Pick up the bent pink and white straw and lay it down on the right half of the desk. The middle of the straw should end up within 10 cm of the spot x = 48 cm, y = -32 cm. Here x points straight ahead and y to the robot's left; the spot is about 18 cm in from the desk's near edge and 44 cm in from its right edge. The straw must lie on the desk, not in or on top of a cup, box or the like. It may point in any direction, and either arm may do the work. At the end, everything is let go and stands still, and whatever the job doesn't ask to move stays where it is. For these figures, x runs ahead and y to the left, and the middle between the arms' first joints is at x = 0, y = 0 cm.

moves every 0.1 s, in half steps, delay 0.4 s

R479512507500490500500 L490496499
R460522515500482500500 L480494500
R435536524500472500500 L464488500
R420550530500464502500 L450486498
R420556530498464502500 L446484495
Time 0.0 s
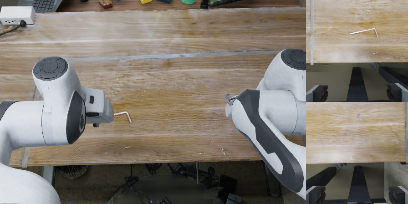C563 R574711341498600496600502500079e577621230 L448709338500600499600500503078e453622223

R417560532496464503500 L444484493
R415560534496462503500 L445482491
R419554534496464503500 L449482490
R417552536496464503500 L449482490
R413552538494464503500 L447482489
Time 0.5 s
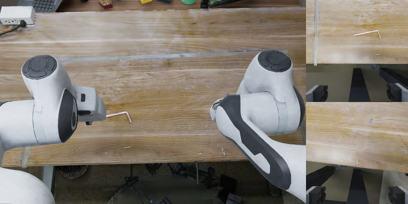C563 R563715344500600499599500517079e578620235 L443708338501600501600499505078e453622223

R417550536494466503500 L449484490
R413552538496464503500 L447484489
R411554537496462503500 L447484491
R415554536496464503500 L449484492
R413554536496464503500 L449484492
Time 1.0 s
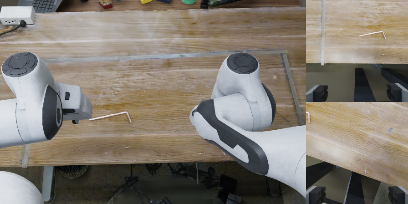C563 R549723349501600499592500538079e577617248 L434705338501600501600499505078e454622223

R413556536496464503500 L446484493
R417554534496466503500 L448486494
R415554536496464501500 L446488493494504501500
R413556536496462501500 L444490495494504501500
R417554536496464500500 L446490497494504499500
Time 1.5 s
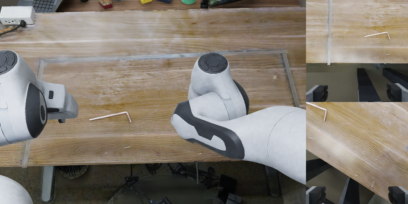C563 R534730354501600499582500557079e572616262 L425702337501600502600499505078e454622223

R417556536498462500500 L450492498494502499500
R417558538498460500500 L452494500494502499500
R421556537498462500500 L456496501492504501500
R417558536500462500500 L462500499492504501500
R415560538500462498500 L468502500492504501500
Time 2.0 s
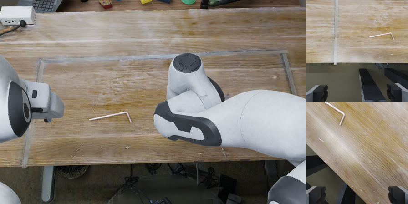C563 R517738359500600498566502575079e566618277 L417698336501600503600499505078e454622223

R417558536500462498500 L474502501492504501500
R415560536498462500500 L480504500492504501500
R413562538498460500500 L484504500492504501500
R419560536500462500500 L486506498494502499500
R417562536500462500500 L486506498494502499500
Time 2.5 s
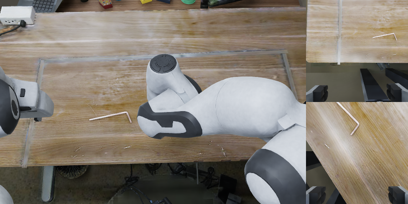C563 R505745363500600498550501587079e560622288 L412697336500600503600499505078e453622224

R415562536500462500500 L486506498494502499500
R417560534500462500500 L488506501494502499500
R415562534500462500500 L492504501
R415566536500460500500 L496502501
R419564534500462500500
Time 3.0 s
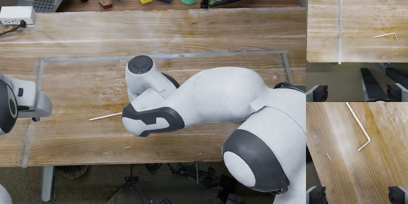C563 R490752367500600499530501595079e553629299 L411697336500600502600499505078e453621225

R419568534500462500500
R421568533498462498500
R426566529498466498500
R445552523498474498500
R453548520498476498500
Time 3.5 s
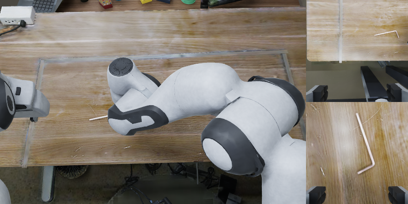C563 R476761372499600500508500600079e546639308 L409697337501600499600499504078e452620228

R463542520499476496500
R468538516499476496500
R470536514500478496500
R472534511500482496500
R481528508499486496500
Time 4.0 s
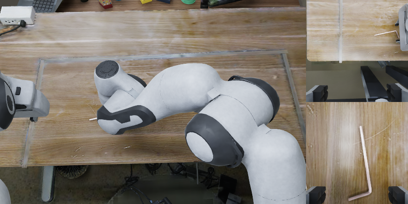C563 R465769375498600500491500600079e540649315 L409697337501600499600499504078e452620228

R483526508499488496500
R485526508498488498500
R485528508498488498500
R485530508498488498500
R487528506499490496500
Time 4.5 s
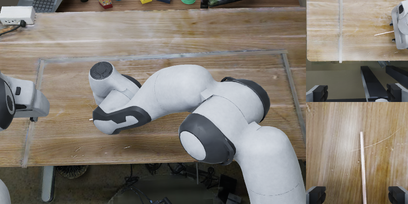C563 R461772377499600500482500598079e537654317 L409697337501600499600499504078e452620228

R489524505499492496500
R492518503500494496500
R494516503500494496500
R496514503500494496500
R498512504
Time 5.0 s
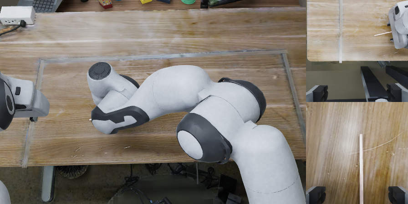C563 R459775378499600500478500598079e536656318 L409697336501600499600499504078e452621227

R498510502
R498506502
hold
hold
hold
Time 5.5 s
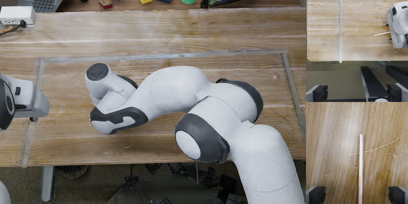C563 R458776378500600500476500597079e535658319 L409697336501600499600499504078e452621227

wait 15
R502504500500500500460
R502510500500502500460
R502510500500502500469
R502516502500502500491
R502522502500504502509
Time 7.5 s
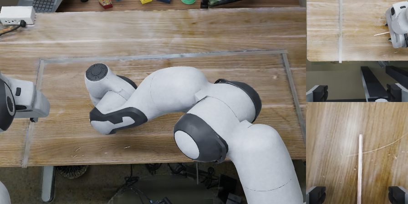C563 R458777378500600500475500597071e535659319 L409697336501600499600499504078e452621227

R502522502
R501528504
R499532506
R499528506
R499532510500506502500
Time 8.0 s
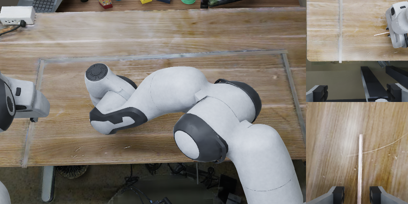C563 R458777378500600500475500597031e535659319 L409697336501600499600499504078e452621227

R497532512502506502500
R496530514502506502500
R492528515501506504500
R490528517501506504500
R488528519503506504500
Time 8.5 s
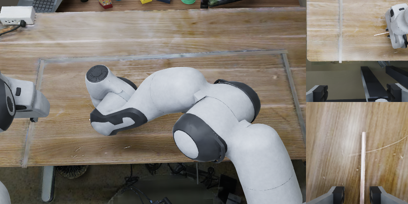C563 R459779377501600499475502597031e535660320 L409697336501600499600499504078e452621227

R488528519503506504500
R488530519503506504500
R486530518503506504500
R485530520503506504500
R485530520503506504500
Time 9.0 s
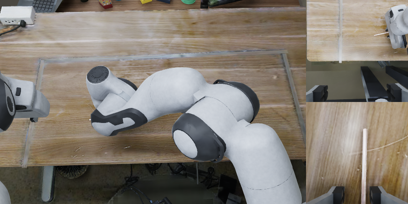C563 R459781377501600498475502597031e535661320 L409697336501600499600499504078e452621227

R485530520503506504500
R486530518504506502500
R486530518504504502500
R486530518504504502500
R484530518504504502500
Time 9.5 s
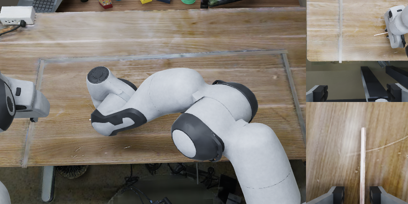C563 R459783378501600498476502597031e534663321 L409697336501600499600499504078e452621227

R484530518504504502500
R484530518504504502500
R486534518504504502500
R500500500500500500500
hold
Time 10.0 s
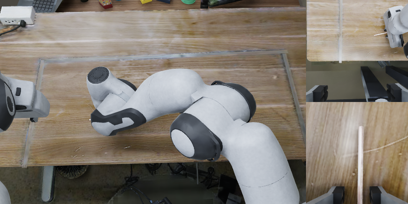C563 R458784379501600497476503597031e534664322 L409697336501600499600499504078e452621227

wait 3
R500498500
R500498500500500500475
R500498500500500500475
R500498500500500500489
hold
hold
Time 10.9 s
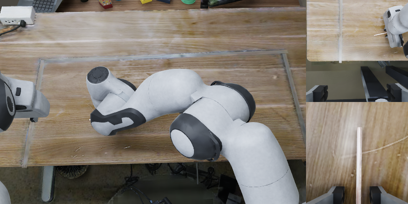C563 R458785379501600498476503597024e534665322 L409697336501600499600499504078e452621227

hold
R500478500
R502456500
R502432500
R502416496
R503436492
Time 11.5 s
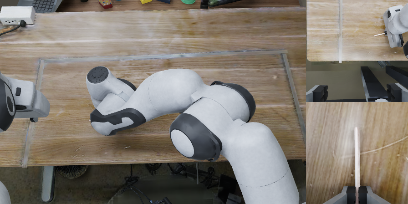C563 R458784379501600498476502597003e534664321 L409697336501600499600499504078e452621227

R505462489
R506490487
R505506489494502503500
R505510491494502503500
R503506494
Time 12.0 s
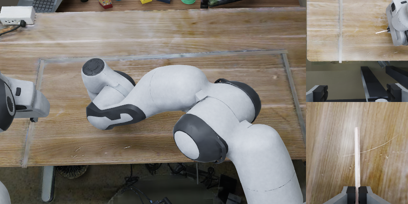C563 R457773381502600500476501597003e535659319 L409697336501600499600499504078e452621227

hold
hold
R496500501
R496500501
R496502501
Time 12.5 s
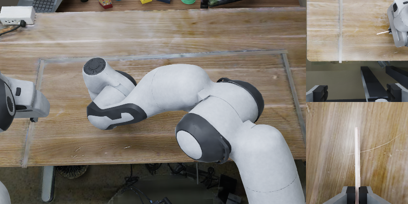C563 R458772379502600497476503597004e536657319 L409697336501600499600499504078e452621227

R496502501
R498502502
hold
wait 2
R517504510e506498503
R566508536e527490511
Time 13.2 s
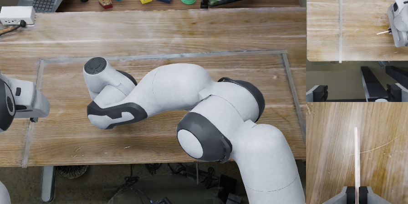C563 R458772379501600497476503597004e537657319 L409697336501600499600499504078e452621227

R642516572502498500500e560478521
R731520601e599462528
R700512577e586462519
R752506567e607448511
R795502544502498498500e623436497
R727494520e592442487
R776496498e610436477
R802494466e619432464
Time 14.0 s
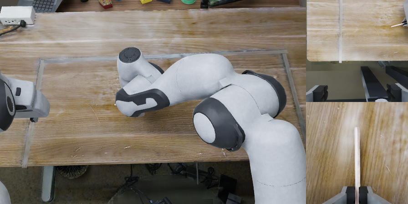C563 R490778395500600497476502597004e551654324 L409697336501600499600499504078e452621227

R728492461e589444465
R750490436502502498500e596442455
R742488413e593442445
R739488394502502498500e588442438
R707486390e576448439
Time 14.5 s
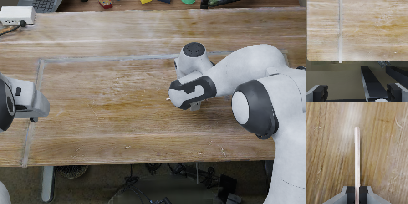C563 R538781400500600498474501597004e570648325 L409697336501600499600499504078e452621227

R640482410e551458448
R565480445e519470464
R513480475
R491482493
R488486497
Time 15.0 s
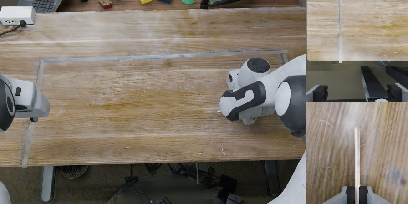C563 R585782385500600499476500597004e588641318 L409697336501600499600499504078e452621227

R492488497
R497490496
R502492496
R504494497
R506498497
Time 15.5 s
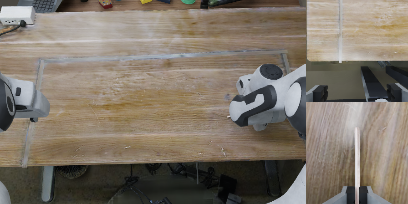C563 R589781381499600500476500597004e591638315 L409697336501600499600499504078e452621227

hold
hold
hold
hold
hold
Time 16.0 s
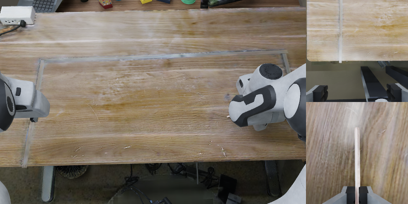C563 R590780380500600500476500597004e590637314 L409697336501600499600499504078e452621227

hold
R500510500
R500516502
R500520502
R498526502
R498526502
R498528504
R499526506
R499524508
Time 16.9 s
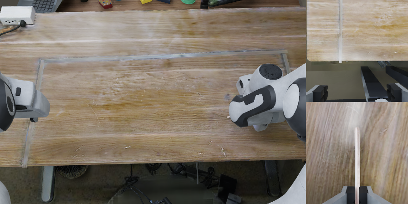C563 R590780380501600500476500597004e590637314 L409697336501600499600499504078e452621227

R499522510
R499520510
R499518512504502502540
R499518512504502502540
R499512512502500502540
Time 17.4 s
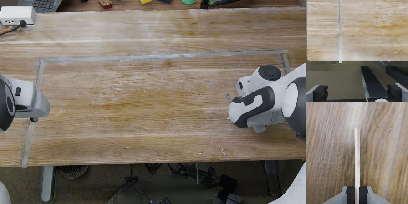C563 R590781379501600499476502597004e590638314 L409697336501600499600499504078e452621227

R501506510502500502540
R503480510502500500528
R503458510502500500512
R501422508
R501390504
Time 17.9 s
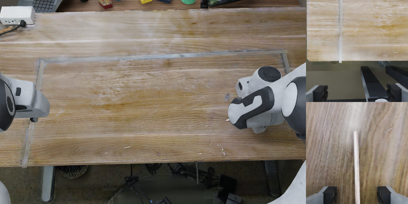C563 R589783379500600499476501597059e590638315 L409697336501600499600499504078e452621227

R500372496
R503366488
R502388480
R501412472498494500500
R502446470496494501500
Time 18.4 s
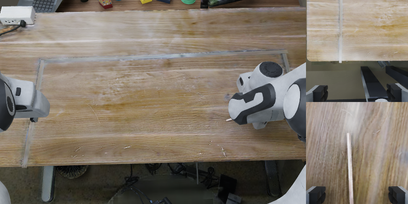C563 R589776382500600501478499598079e590636312 L409697336501600499600499504078e452621227

R501470472496494501500
R501482474496494501500
R501486478496494501500
R500486480498494502500
R500484480
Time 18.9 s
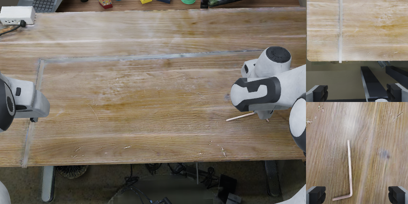C563 R589760383500600501479499598079e587628301 L409697336501600499600499504078e452621227

R502484482
R504484486
R501488492
R499494496
hold
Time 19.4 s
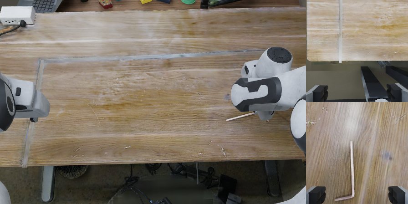C563 R589760382499600500477500597079e587627300 L409697336501600499600499504078e452621227

R498504502
R500506504
R500504504
R501504504
R500504504
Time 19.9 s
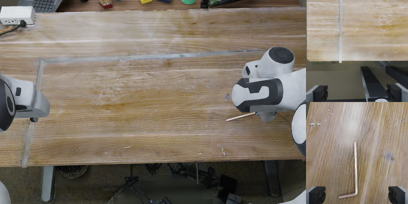C563 R589758380500600500476500597079e587625298 L409697336501600499600499504078e452621227

R500504504
R501504504
R501504504
R500504504
R501504504
R500504504
R500504504
R500504504
R501504504
R501504504
R501502506
R501502506
R501500506
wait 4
